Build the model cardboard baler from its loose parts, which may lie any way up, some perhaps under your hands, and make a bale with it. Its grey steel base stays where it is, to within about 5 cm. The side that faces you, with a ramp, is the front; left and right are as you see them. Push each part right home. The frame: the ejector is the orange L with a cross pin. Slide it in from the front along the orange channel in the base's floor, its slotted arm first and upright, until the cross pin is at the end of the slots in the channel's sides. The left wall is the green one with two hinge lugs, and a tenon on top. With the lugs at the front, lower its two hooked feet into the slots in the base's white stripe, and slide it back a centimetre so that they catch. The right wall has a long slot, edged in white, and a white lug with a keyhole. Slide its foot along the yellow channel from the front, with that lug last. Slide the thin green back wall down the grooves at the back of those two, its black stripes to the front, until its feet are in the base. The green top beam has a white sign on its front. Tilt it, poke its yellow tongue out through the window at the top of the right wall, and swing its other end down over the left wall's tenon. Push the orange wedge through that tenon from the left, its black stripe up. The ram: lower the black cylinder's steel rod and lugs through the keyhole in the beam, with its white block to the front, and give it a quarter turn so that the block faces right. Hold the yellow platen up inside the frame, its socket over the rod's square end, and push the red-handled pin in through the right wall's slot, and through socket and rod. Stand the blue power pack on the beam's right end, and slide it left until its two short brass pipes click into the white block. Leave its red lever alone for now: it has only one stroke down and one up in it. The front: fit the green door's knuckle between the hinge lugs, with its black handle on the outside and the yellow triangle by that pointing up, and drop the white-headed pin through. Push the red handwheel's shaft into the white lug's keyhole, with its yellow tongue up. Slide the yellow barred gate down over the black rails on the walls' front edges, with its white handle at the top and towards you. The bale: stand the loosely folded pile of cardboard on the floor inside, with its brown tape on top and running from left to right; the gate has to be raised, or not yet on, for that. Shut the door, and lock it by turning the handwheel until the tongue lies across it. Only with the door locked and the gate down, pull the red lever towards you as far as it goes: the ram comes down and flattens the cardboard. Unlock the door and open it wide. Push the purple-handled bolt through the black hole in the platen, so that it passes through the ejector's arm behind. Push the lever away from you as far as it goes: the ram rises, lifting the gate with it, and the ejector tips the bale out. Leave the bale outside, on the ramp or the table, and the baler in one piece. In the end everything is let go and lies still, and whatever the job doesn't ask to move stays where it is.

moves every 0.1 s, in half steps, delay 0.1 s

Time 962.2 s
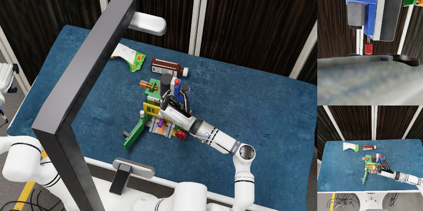C560 R516795433508504600401508508026e564805325 L375810452523589540508457590049e351740362

R499500528
R500498522
R498498518
R499500516
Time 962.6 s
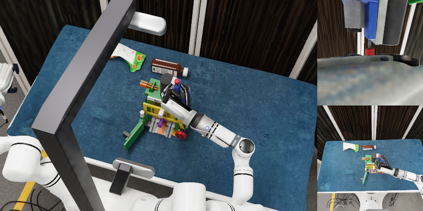C560 R517795439509505599401506509026e563805330 L375810452523589540508457590049e351740362

R497500510
R497498510
R497498512
R499498514
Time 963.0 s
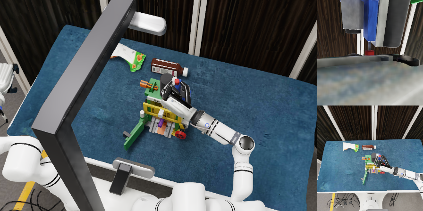C560 R517795442509505599401506509026e563804333 L375810452523589540508457590049e351740362

R497498508e507490511
R498498502500498502470e508492505
R498502500500498500470
R498502500500498500489
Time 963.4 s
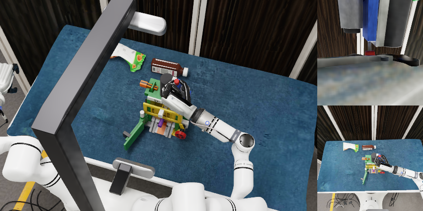C560 R517795443509504600400505508015e564803334 L375810452523589540508457590049e351740362

R498502500500500500489
R498502500500500500489
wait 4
R500502504490500503490
R501500508481500506490
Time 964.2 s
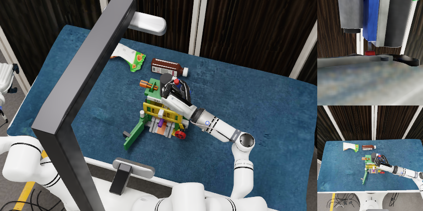C560 R517795443508505599400504508015e564803335 L375810452523589540508457590049e351740362

R503500508479500506490
R503500508479500506490
R503500510479500506490
R501502510477500506490
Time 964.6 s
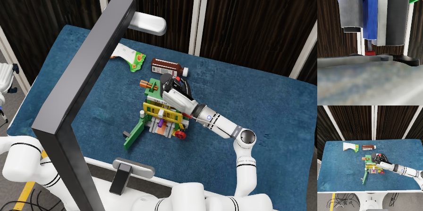C560 R518795445508521598400499508015e567800336 L375810452523589540508457590049e351740362

R501502510477500506490
R501502510478498504490
R501504510480498504490
R503504510480500504490
